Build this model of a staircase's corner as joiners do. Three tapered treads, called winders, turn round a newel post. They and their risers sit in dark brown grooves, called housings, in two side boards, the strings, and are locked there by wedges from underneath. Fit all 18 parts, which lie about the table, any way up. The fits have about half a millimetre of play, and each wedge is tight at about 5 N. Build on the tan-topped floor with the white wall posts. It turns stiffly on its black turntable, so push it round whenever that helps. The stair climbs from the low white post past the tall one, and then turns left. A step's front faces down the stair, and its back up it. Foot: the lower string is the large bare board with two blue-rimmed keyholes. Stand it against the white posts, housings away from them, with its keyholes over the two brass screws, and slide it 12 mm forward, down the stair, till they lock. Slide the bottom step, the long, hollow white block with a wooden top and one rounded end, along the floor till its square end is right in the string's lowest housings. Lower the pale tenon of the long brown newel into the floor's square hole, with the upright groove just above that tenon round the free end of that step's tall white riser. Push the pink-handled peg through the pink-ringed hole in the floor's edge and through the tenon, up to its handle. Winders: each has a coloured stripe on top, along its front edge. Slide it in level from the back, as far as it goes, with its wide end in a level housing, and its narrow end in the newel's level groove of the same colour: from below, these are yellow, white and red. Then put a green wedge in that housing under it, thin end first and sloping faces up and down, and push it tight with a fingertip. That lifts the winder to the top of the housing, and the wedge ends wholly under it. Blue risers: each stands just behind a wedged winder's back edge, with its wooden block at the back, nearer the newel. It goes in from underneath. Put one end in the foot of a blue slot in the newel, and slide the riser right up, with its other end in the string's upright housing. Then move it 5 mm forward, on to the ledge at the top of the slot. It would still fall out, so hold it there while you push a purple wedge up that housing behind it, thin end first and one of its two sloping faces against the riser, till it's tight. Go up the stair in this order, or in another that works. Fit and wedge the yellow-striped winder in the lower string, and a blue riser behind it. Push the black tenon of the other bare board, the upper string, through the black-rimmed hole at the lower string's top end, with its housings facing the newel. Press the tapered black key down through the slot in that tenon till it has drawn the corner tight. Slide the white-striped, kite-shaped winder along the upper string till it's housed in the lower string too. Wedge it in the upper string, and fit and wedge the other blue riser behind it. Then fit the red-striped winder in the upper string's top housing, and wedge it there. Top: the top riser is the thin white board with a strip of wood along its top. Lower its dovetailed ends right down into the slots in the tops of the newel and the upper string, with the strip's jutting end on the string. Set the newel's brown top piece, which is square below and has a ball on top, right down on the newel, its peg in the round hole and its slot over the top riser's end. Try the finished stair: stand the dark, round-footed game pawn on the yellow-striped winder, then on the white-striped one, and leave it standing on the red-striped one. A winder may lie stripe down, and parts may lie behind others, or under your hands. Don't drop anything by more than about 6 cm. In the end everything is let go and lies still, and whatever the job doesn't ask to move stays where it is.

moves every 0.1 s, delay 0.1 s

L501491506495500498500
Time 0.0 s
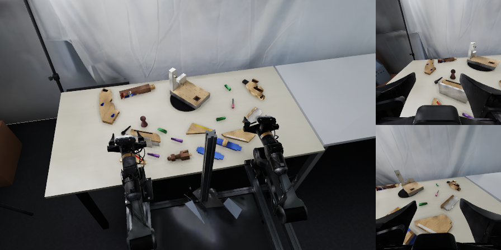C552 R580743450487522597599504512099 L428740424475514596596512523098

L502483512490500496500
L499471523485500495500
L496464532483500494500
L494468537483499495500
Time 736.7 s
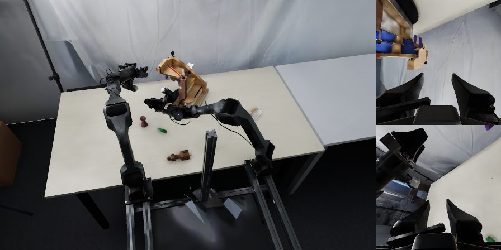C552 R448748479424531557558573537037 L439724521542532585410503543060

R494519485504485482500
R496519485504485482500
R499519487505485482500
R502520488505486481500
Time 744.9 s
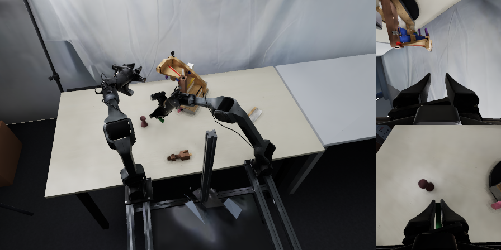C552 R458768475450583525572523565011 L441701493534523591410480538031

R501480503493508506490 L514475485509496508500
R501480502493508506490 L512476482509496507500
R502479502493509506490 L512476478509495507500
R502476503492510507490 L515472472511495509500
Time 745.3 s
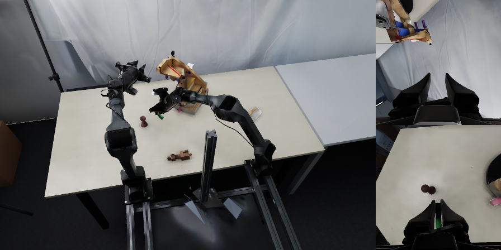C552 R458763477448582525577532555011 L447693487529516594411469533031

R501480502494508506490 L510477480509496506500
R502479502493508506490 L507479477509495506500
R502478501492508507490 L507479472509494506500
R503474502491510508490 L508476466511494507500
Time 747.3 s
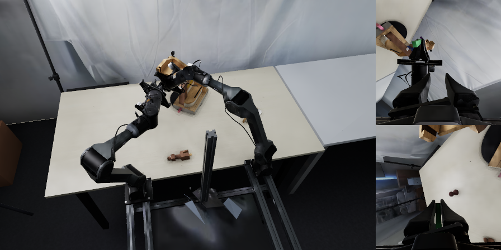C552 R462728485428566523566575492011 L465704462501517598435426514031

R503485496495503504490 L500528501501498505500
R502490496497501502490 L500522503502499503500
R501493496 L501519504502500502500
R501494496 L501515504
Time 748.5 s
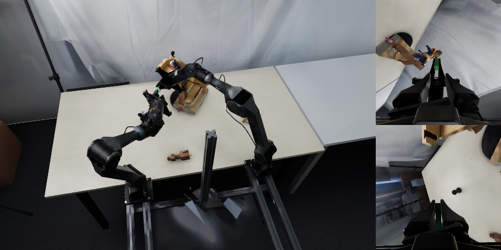C552 R463725485427565523563576487011 L465719466500518598436424513031

R501496496 L502499502
R501497497 L502499501
R500498498 L502499501
L502499501
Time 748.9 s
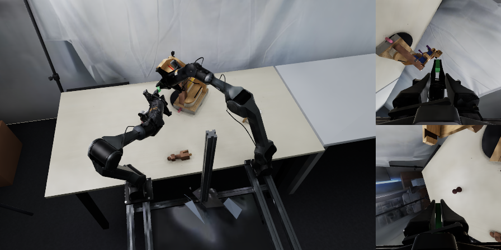C552 R463724484427564522563576487011 L465719466500517598436424513031

L502499501
L501499501
hold
hold
hold
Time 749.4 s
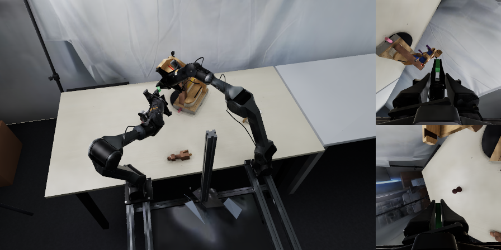C552 R463724484427564522563576486011 L466719466500517599437424513031

hold
L501500507
L501500514501501501500
L501499512
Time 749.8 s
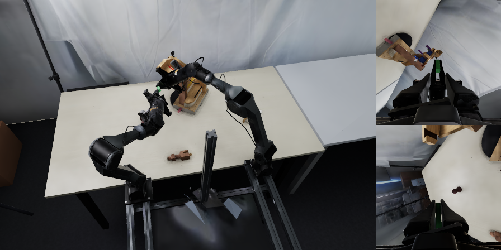C552 R463724484427564522563576486011 L465720468500518598438422514031

L502497512
L502496513
L502497513
L502497512
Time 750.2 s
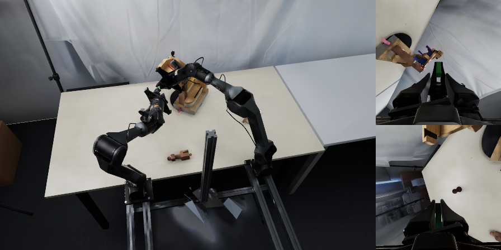C552 R463724484427564522563576486011 L466721472501517598439422514031

L501496509
L501496509
L501495509
L501495510
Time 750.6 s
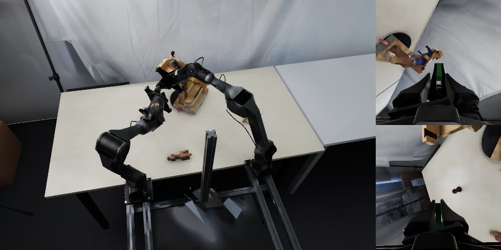C552 R463724484427564522563576486011 L466721474501517598439422514031

L501495507
L501495504
L501495502
L501495502
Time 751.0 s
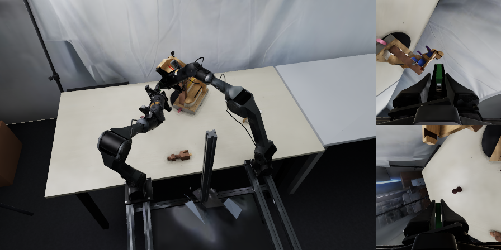C552 R463724484427564522563576486011 L466721476501517598439422514031

L501495502501501499470
L500496501501501499470
L501496501501500499485
L501497500501500500490
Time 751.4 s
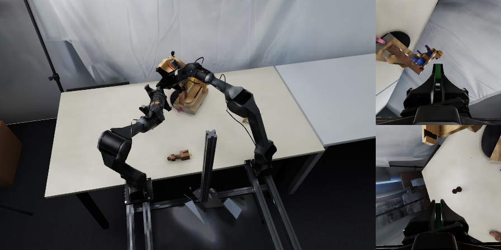C552 R463724484427565522563576486011 L466721476502517599438423514011

L501497500501500500490
L500497500501500500490
L500497500
L500497500
L500497500
L500497500
L500497500
L500497500
L500497500
L500497500
R500500499500500500514 L500497500
R500500500500500500513 L500497500
R500500500500500500509 L500497500
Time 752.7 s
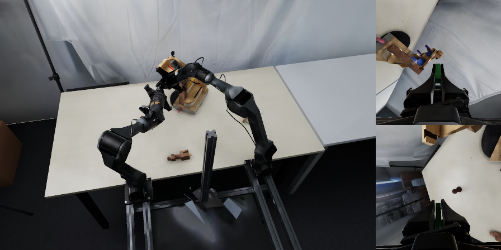C552 R463724484427564522563576486022 L466721476502517599438423514011

L500497500
R502500502 L500497500
R502500502 L500498500
R502500502 L500498500
R502500502 L500498500
R510494502 L500498500
R519488501501501500500 L500498500
R525489496502502501508 L500498500
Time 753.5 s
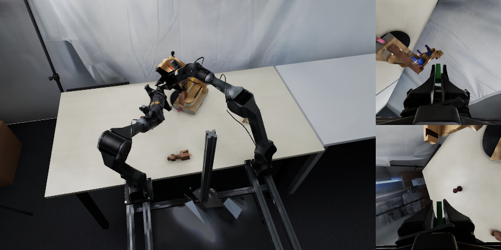C552 R464722484426564522562577487023 L466721476502517599438423514011

R527494491502503502508 L500498500
R527506489504506504500 L498500502502501505490
R526514488505508505500 L495501504503503511490
R529521489506509504500 L493504504504504516490
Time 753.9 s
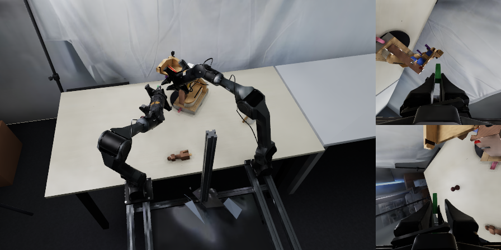C552 R473720480425561527560579486030 L466720476503516599440421514011

R530524489507509503500 L490509504504504518490
R526519492506508502500 L492510503503504515490
R527520495506508501500 L491510503503504515490
R529523497507509500500 L491509503503504516490
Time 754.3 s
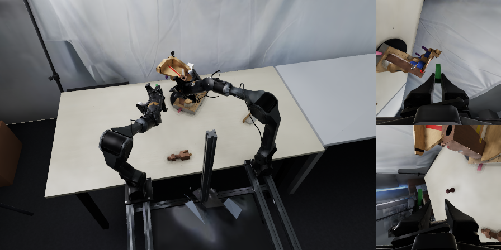C552 R482727475427557537556582485030 L464721478506512599457411513011

R525521498506508500500 L492508503503503514490
R511525509506508499500 L491509503503503515490
R500529519507508498500 L490509503504504517490
R496526519506507498500 L491508502503503514490
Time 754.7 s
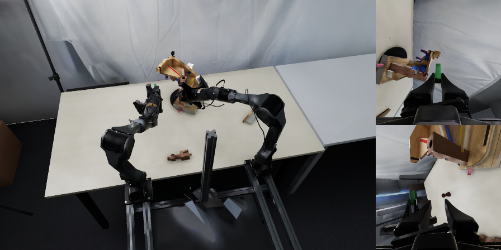C552 R488734476430553549553583486030 L461723479509509599477403511011

R492532521506507497500 L493508502503503513490
R488535523506506497500 L492508502503503513490
R486536524507506497500 L492508502503504514490
R483536524508506498500 L492508502503504515490
